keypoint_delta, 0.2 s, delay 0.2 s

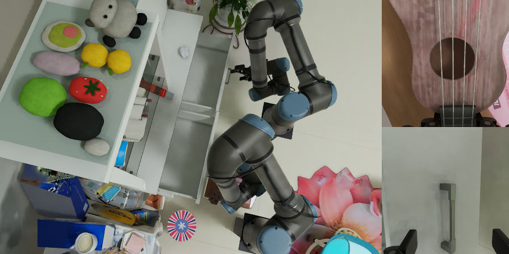R 266 1442 722, -68 71 16, 69 70 -16, 87. L 222 1480 155, 1 100 -1, 84 -1 -55, 33. Camera 1658, 0 96 27, 100 0 0

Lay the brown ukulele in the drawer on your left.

R500500500503503499497497501 L488473512467500523523498486
